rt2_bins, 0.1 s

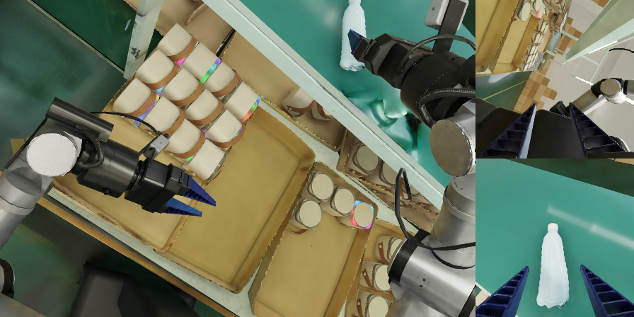R 611 -26 565, 75 20 -64, 25 -97 -1, 74. L 272 103 344, -1 -99 -17, 46 -15 88, 49. Camera 211 297 1003, 24 -32 -92, 27 -88 38

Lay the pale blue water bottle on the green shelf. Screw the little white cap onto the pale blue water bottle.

0 119 126 139 128 128 128 71 128 128 128 128 128 128 132
